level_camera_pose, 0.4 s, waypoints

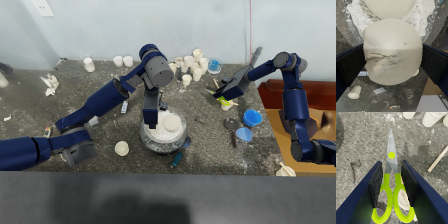R 251 600 498, -39 88 27, 58 0 82, 27. L -51 558 330, -4 100 0, -1 0 -100, 71. Base. Head 0 57. Camera 713, 1 84 54, 100 -2 0
R563650375461588527558500582027 L487639333496600500499500400071 B500500500 E500500

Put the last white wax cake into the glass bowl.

R539653379469588535575500566017 L487642333496600500500500400030 B500500501
